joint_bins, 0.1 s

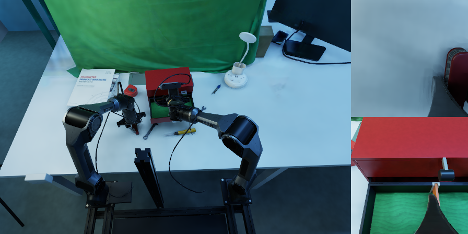R joints 50 103 -70 -63 36 87, 391 -21 161, 77 8 -63, 11 -99 1, 40. L joints -24 109 -64 2 48 -47, 318 181 13, 0 0 -100, 43 -90 0, 26. Camera -199 -25 914, 54 -1 -84, -2 -100 0

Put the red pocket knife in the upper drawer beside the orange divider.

126 133 124 125 126 129 102 128 128 129 128 128 128 0
